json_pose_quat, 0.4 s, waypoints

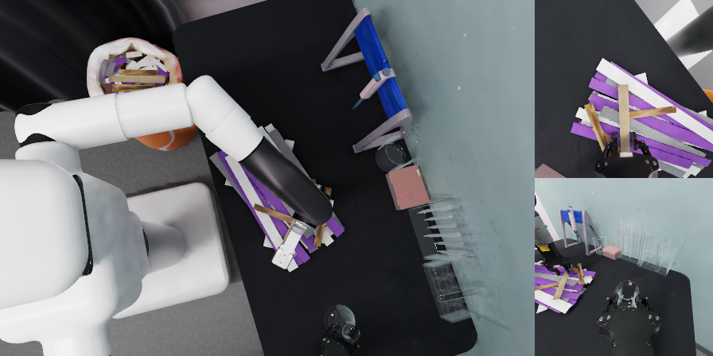R 488 -333 139, 78 57 -26, 59 -81 0, 39. L 467 -6 60, 2 5 -100, -76 65 2, 32. Camera 347 -67 1154, 4 16 -99, 97 -24 0
{"right": {"position": [0.488, -0.333, 0.139], "rotation": [0.189, -0.755, -0.244, -0.579], "gripper": 0.039}, "left": {"position": [0.467, -0.006, 0.060], "rotation": [0.022, -0.418, 0.908, 0.018], "gripper": 0.032}}

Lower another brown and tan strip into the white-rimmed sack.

{"right": {"gripper": 0.000}, "left": {"position": [0.468, -0.007, 0.036], "rotation": [0.021, -0.417, 0.908, 0.019]}}
